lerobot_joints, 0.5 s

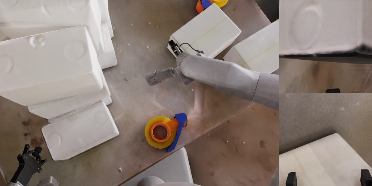R joints 78 43 -100 -99 -17 40 53, 519 -177 84, 52 -6 -85, 79 42 45, 71. L joints 59 24 -44 -122 16 -26 -42, 259 363 108, 76 -34 -56, -65 -29 -71, 0. Camera 190 29 997, 22 -4 -98, -19 -98 0
{"right_j1.pos": 78.0, "right_j2.pos": 43.4, "right_j3.pos": -100.0, "right_j4.pos": -99.1, "right_j5.pos": -17.3, "right_j6.pos": 40.4, "right_j7.pos": 52.8, "right_grip.pos": 100, "left_j1.pos": 58.7, "left_j2.pos": 23.8, "left_j3.pos": -43.9, "left_j4.pos": -121.9, "left_j5.pos": 15.9, "left_j6.pos": -26.4, "left_j7.pos": -41.7, "left_grip.pos": 0}

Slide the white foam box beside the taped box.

{"right_j1.pos": 75.1, "right_j2.pos": 43.9, "right_j3.pos": -98.4, "right_j4.pos": -90.7, "right_j5.pos": -18.1, "right_j6.pos": 44.0, "right_j7.pos": 46.6, "right_grip.pos": 100, "left_j1.pos": 58.7, "left_j2.pos": 23.3, "left_j3.pos": -43.7, "left_j4.pos": -122.1, "left_j5.pos": 16.5, "left_j6.pos": -26.5, "left_j7.pos": -41.4, "left_grip.pos": 0}
